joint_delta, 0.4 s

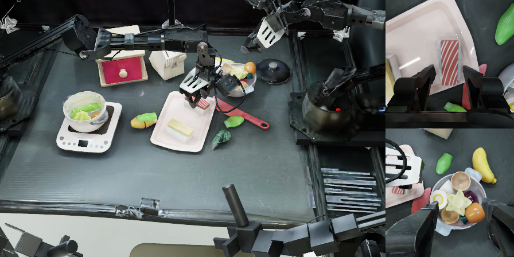R joints -29 -50 58 1 36 -2, 120 -244 193, 33 62 -72, 89 -47 0, 47. L joints 4 60 -61 0 90 38, 48 -111 37, 1 1 -100, 82 -57 0, 43. Camera -916 -147 980, 67 4 -74, 5 -100 -1

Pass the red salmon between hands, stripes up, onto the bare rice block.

R500500500500500500501 L500469516500501500503
